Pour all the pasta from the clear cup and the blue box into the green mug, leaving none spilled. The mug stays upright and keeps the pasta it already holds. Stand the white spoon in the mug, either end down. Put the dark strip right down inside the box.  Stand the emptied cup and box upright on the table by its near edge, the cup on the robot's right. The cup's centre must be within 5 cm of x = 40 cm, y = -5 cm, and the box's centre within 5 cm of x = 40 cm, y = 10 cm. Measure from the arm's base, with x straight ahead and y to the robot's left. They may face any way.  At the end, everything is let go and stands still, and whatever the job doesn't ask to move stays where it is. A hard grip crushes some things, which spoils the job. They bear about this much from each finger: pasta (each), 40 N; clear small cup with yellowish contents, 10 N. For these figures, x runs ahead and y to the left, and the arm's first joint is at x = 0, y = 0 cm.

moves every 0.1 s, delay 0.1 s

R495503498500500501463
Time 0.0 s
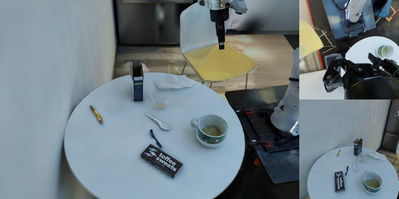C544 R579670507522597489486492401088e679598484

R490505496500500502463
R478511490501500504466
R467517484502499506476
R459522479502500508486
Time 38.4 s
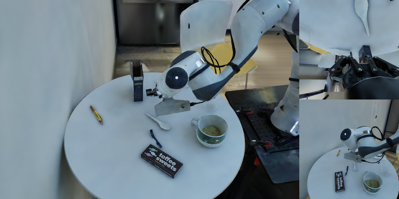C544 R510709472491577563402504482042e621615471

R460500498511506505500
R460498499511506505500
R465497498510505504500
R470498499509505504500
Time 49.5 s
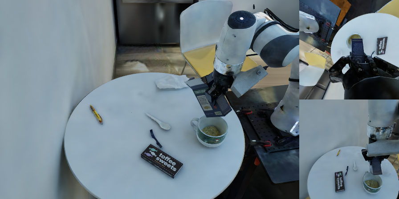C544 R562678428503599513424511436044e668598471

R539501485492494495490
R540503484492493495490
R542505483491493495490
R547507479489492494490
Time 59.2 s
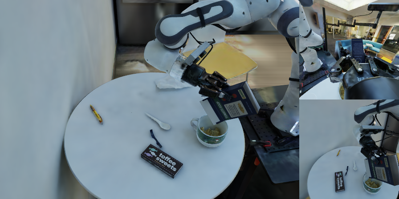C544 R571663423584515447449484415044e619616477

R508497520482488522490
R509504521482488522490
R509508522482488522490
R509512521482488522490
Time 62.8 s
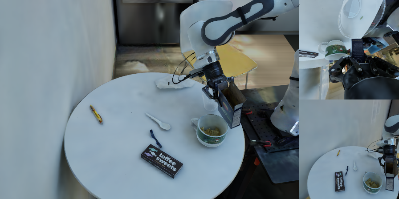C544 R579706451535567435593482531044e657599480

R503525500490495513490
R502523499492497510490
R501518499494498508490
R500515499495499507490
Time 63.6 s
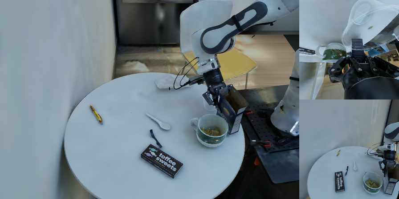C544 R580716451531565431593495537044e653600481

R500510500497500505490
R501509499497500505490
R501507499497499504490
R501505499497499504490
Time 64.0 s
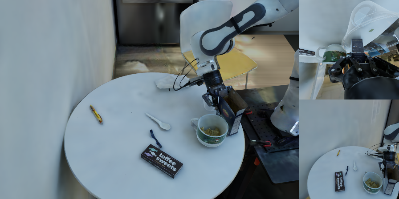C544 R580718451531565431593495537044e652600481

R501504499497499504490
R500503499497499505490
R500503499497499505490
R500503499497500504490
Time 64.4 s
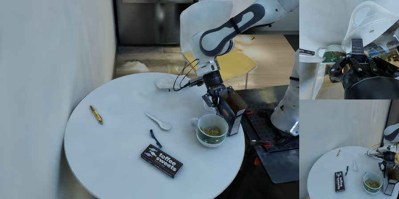C544 R580718451531565430593497537044e652600482

R501502499498500503490
hold
hold
hold
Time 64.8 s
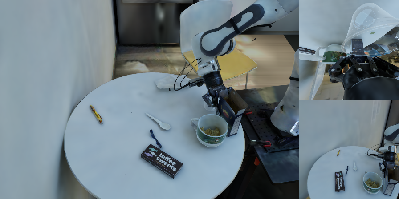C544 R580719451529564429593500537044e652600482

hold
hold
hold
hold
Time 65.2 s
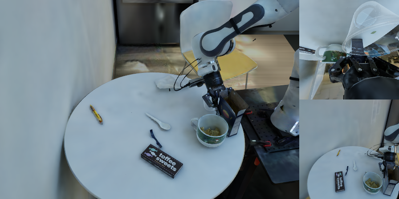C544 R580719451529564429593501538044e652600482

hold
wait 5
R501500501501500499519
R501500501501500499519
R500499502501500499519
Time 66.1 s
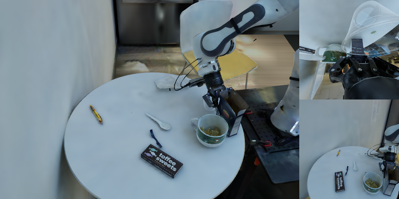C544 R580719451528564429593501538047e652600482

R500499502501500499512
R497495507
R495491512
R491484521
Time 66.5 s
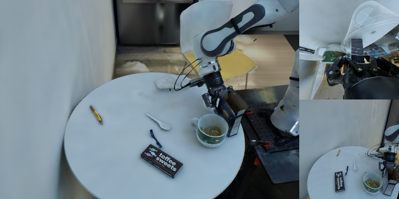C544 R580719451528564429593501537063e652600482

R488478530
R482474534502498500500
R476473536503497500500
R466477529507495502500
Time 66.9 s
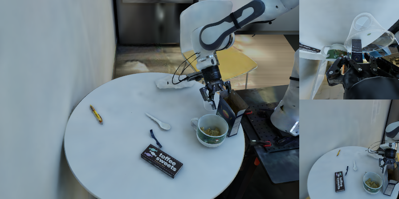C544 R576715457526566429593503536063e653600482

R459483522510493503500
R468490514509494501500
R464498506511493501500
R459504501513492502500
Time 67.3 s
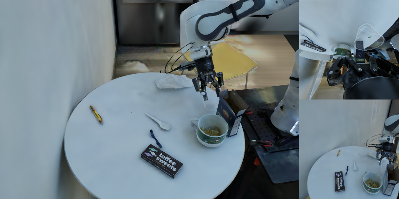C544 R567708463523572434591507540063e652600483

R456507499514492503500
R450507498515492504500
R447508498516492505500
R449508499515493505500
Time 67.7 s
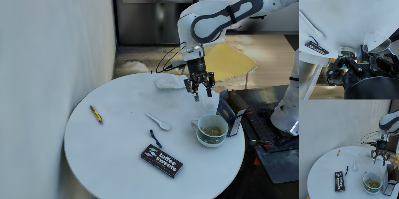C544 R556709462522581445588508547063e647601482

R447508499516493505500
R446508499516493506500
R448508500515493506500
R447508499516493506500
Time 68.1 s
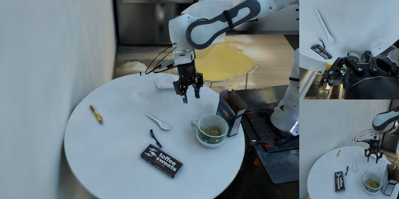C544 R543709460518589459583508554063e641603480

R445509499516493506500
R447509498515494506500
R445509497515494506500
R444510498516494507500
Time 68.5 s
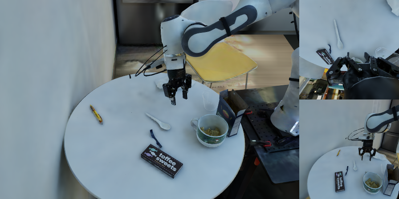C544 R530710459513595472578508562063e635606478

R446509499515495506500
R448512498515495506500
R452514499513496505500
R457515500512497504500
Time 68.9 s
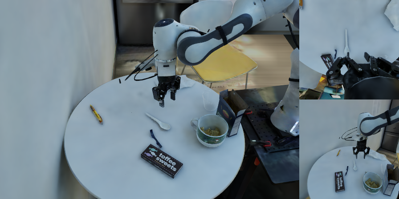C544 R518711458506599486573505568063e628610475

R465514501510498503500
R470515502508499502500
R474515503507500502500
R477515504506500501500
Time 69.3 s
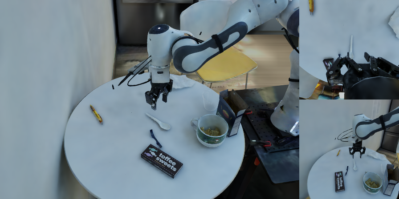C544 R510713457502600494570503571063e623613473

R480515504506500501500
R482514504506501501500
R485515504505501500500
R487516504504501500500
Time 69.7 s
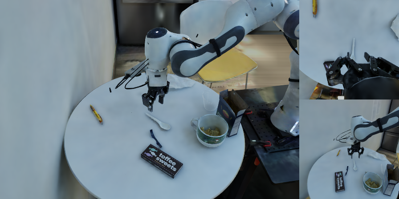C544 R506715457500600497569503572063e621615473

R489516504504502500500
R490513505504502499500
R492511505504502499500
R492509505503502499500
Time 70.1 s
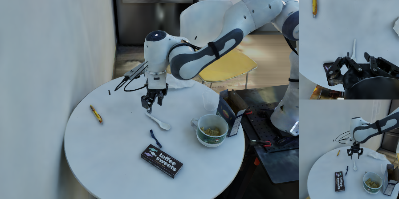C544 R505717457499600497569502573063e620616472

R492508505503502499500
R492508505503502499500
R492508505503502499500
R493507505503501499500
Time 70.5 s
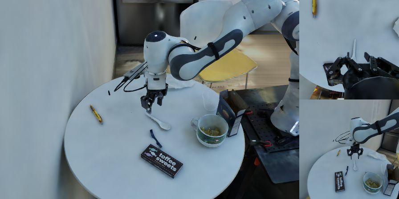C544 R505718457499600498569502572063e619616472

R495505503
R498502502
hold
R503498500
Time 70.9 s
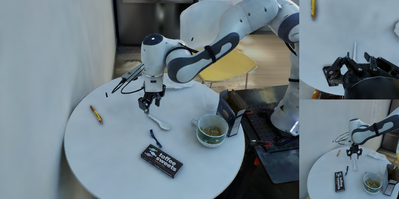C544 R503720458499600500570500572063e617618472

R503497500
R503498500
R503499500
R503499500
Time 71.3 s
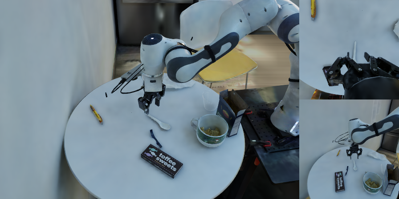C544 R503719458500600501570500572063e617619472

R502499500
R502499500
R502499500
R502499501
R502502501500501500472
R501505501500501500472
R501513501500501500475
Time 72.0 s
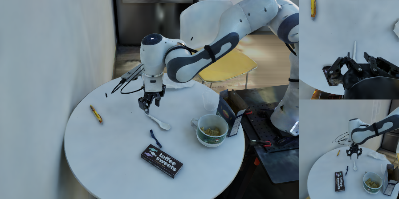C544 R503719458500600501570500572055e617619472

R500520500500501500485
R499525500500502500495
R496526500
R495525499
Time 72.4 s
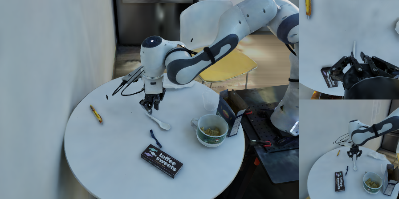C544 R504723458502600501570498571034e616619472

R494521499
R494518499
R495516499
R495516499
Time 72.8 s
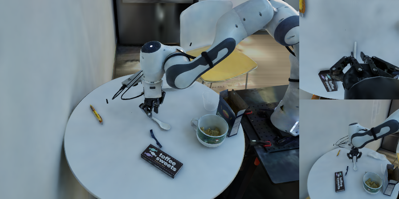C544 R504727458502600501571498571034e614621472

R495514500
R496513500
R496512500
R496510500
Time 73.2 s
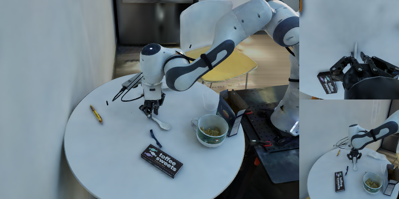C544 R504730458502600501571498571034e614621472

R495508500
R495507499
R495506499
R496506500
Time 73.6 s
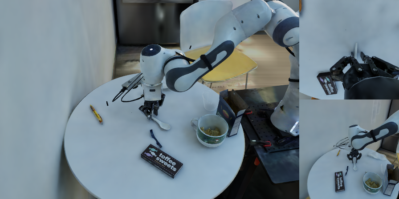C544 R503731458501600501571498571034e613622471

R498505500
R499502500
hold
hold
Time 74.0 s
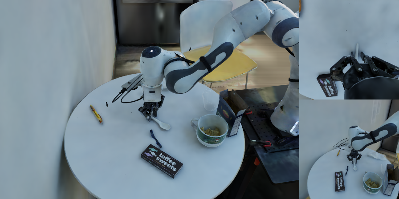C544 R503732458500600501571499570034e613622471

hold
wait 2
R500498500500500500466
R500498500500500500466
R500498500500500500469
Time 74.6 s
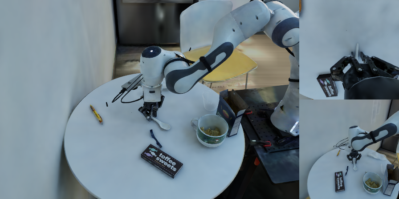C544 R502732458500600501571499570027e613622471

R501497500500500500479
R501492500500500500489
R501486500500500500490
R503476500501501501490
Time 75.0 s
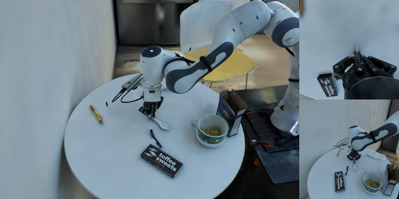C544 R502732458500600501571500570011e613622471

R505467500502502501490
R512460499506505501490
R518455498509507501490
R527455497513510503490
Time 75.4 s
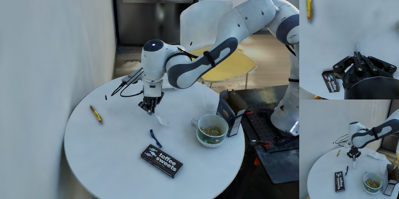C544 R502723458497600504573500568011e617619471

R535456496516512504490
R543460497518514505490
R548463497519515506490
R551465498519516506490
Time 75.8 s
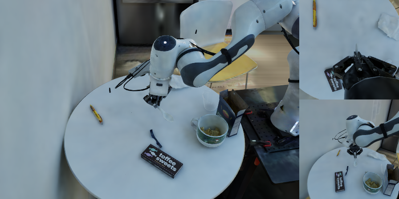C544 R508710456493598521581493558011e625613468

R553467499519516506490
R553468500519516507490
R552469501519516507490
R552470500519516507490
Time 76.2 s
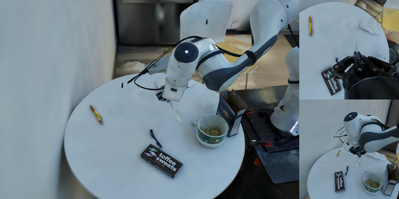C544 R521699454491591541590489543011e635607466

R552471500519516507490
R551473498519516507490
R551475497519515507490
R538482498514511505490
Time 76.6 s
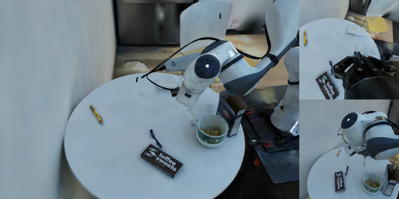C544 R535690453494580560596489525011e642604464

R538484498514511505490
R540483500515512505490
R533486500513510504490
R534488498513509504490
